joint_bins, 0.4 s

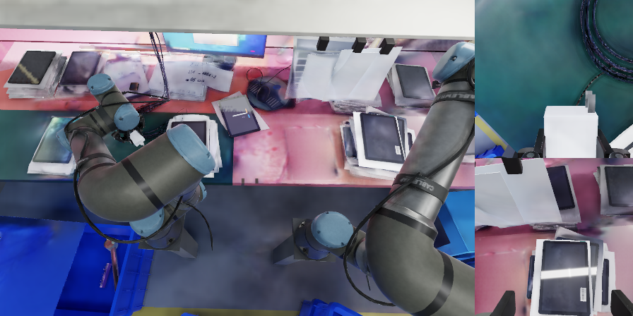R joints -117 -71 -90 -83 103 -23, 358 -571 1284, 50 -1 -86, -2 -100 0, 88. L joints -46 -77 -130 -65 90 -8, 343 456 911, 1 0 -100, 79 -62 1, 45. Camera -178 13 1790, 46 1 -89, 6 -100 2

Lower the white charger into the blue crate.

128 128 128 128 128 128 255 199 129 120 135 130 174 15
